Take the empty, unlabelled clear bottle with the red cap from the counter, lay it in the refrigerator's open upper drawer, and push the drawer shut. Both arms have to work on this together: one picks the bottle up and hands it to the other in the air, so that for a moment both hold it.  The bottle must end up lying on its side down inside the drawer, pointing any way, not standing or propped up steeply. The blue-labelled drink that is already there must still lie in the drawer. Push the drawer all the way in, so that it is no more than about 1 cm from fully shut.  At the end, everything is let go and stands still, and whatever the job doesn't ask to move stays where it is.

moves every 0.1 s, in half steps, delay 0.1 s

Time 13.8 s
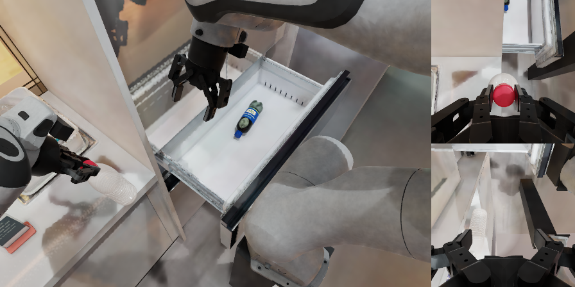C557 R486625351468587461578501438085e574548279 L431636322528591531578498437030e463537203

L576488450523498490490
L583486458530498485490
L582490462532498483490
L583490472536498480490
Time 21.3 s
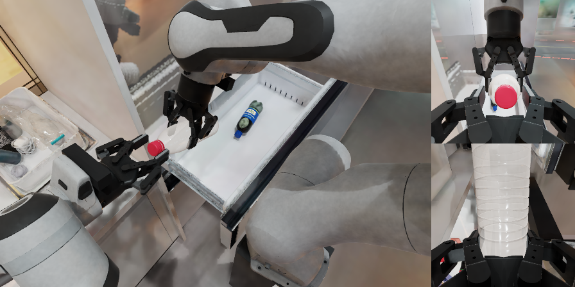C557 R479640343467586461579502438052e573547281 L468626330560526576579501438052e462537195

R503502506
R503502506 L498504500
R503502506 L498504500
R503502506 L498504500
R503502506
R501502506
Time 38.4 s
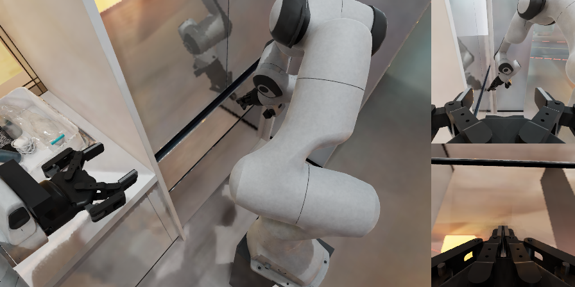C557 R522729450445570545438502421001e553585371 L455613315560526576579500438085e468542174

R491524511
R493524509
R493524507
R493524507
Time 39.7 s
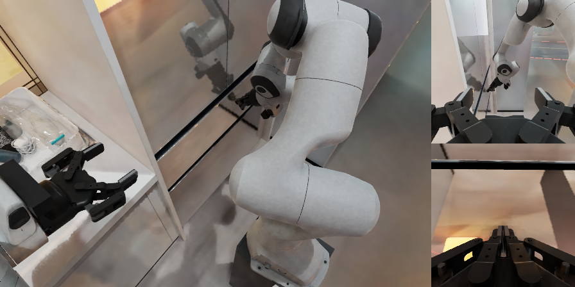C557 R521732451446571545437501422002e553587372 L455613315560526576579500438085e468542174

R561440452500500502540
R577420434500500502540
R563426438500498502540
R538440446500494502540
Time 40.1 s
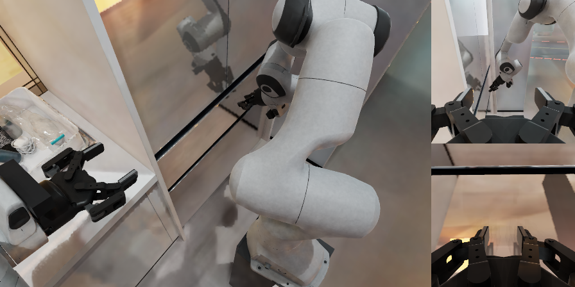C557 R528728449447571546435501424046e555584370 L455613315560526576579500438085e468542174

R515458455500492502533
R500474462500490504521
R496482465500490504508
R497484470500492504500
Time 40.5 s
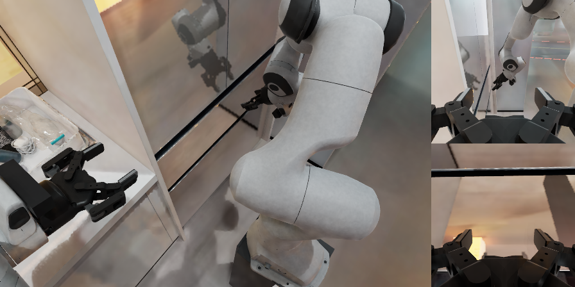C557 R532724446447571547435502424085e556579367 L455613315560526576579500438085e468542174

R503484474
R506484483
R507486491
R504492496
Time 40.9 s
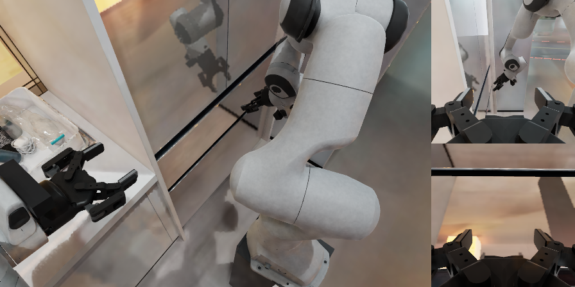C557 R531722443445570545437501422085e556577366 L455613315560526576579500438085e468542174

hold
R500504502
R498506504
R498506504
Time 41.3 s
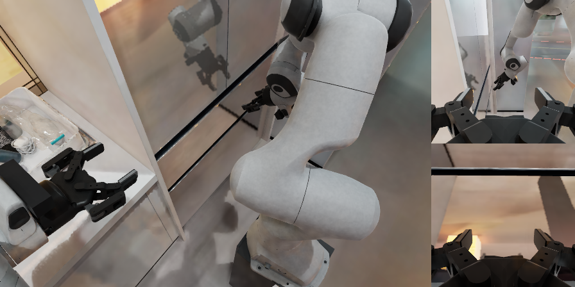C557 R532721442445570545437501422085e556575365 L455613315560526576579500438085e468542174

R498506504
R498506504
R498506504
R498506504
R498506504
R498506504
R498506504
R500506504
R500504504
R499504506
R501502506
R501500506
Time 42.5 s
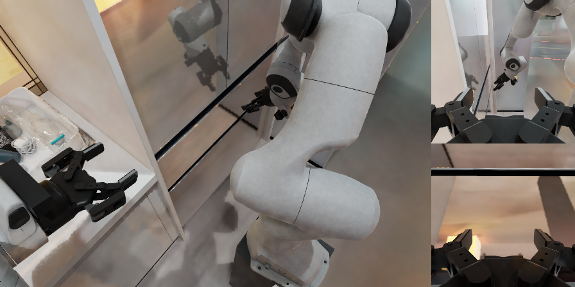C557 R531722442445570545437500422085e557576366 L455613315560526576579500438085e468542174

hold
hold
hold
hold
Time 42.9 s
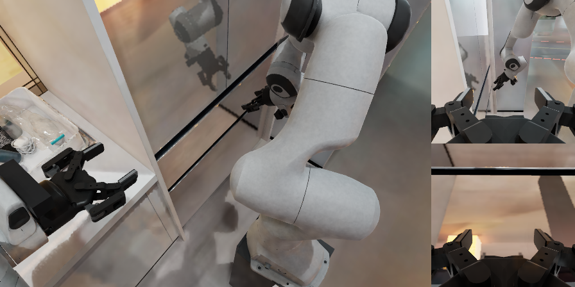C557 R532722443445570545437501422085e557576366 L455613315560526576579500438085e468542174

hold
hold
hold
hold
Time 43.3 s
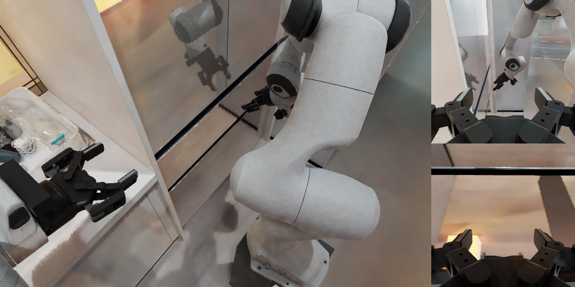C557 R532722443445570545437501422085e557576366 L455613315560526576579500438085e468542174

hold
hold
hold
hold
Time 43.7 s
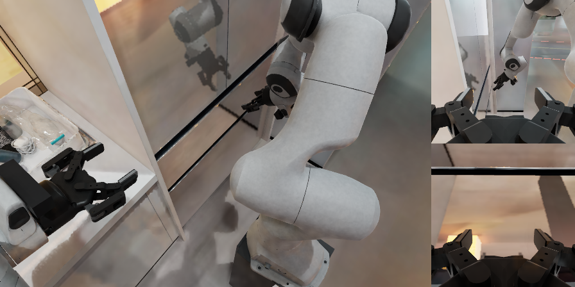C557 R532722443445570545437501422085e557576366 L455613315560526576579500438085e468542174

hold
hold
hold
hold
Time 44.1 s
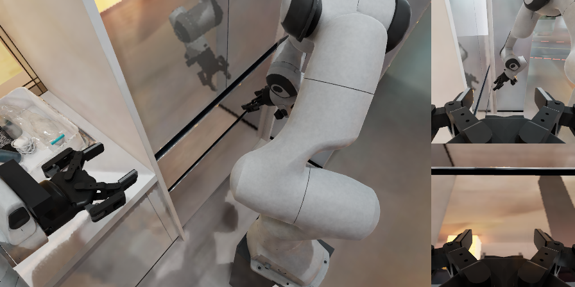C557 R532722443445570545437501422085e557576366 L455613315560526576579500438085e468542174

done
